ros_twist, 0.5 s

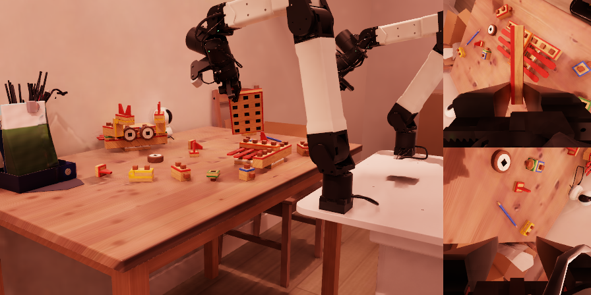R 306 -323 216, 70 9 -71, 61 45 65, 47. L 363 138 222, 12 -63 -77, -53 62 -59, 15. Camera -296 1139 334, 56 -80 -21, -82 -58 0

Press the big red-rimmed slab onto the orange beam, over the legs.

right_twist: {linear: {x: 0.000, y: 0.000, z: 0.000}, angular: {x: 0.00, y: 0.00, z: 0.00}}
right_gripper: {position: 0.048}
left_twist: {linear: {x: 0.030, y: -0.055, z: -0.050}, angular: {x: -0.56, y: -0.23, z: -0.37}}
left_gripper: {position: 0.000}
